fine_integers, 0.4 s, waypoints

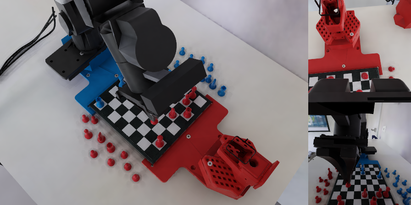R 230 -44 74, 57 -8 -82, -12 -99 1, 5. Camera 377 -208 560, -30 34 -89, 75 66 0
23041,-4434,7371,29443,-1737,9357,537

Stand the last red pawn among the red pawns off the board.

25802,-13740,10435,28412,-4610,9506,0
